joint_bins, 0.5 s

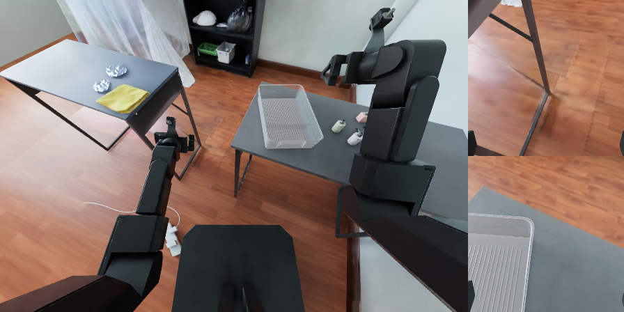R joints -31 17 -3 -105 -21 2 85, 642 -286 186, 78 7 -63, 8 -100 -1, 99. L joints 6 -8 -1 86 1 1 -34, 610 259 -72, 85 7 -52, 1 -99 -13, 99. Torso joints 120. Base. Camera 218 25 439, 50 0 -87, 0 -100 1

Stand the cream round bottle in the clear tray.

89 206 200 156 31 97 142 254 128 128 128 128 128 128 128 252 128 128 128 128
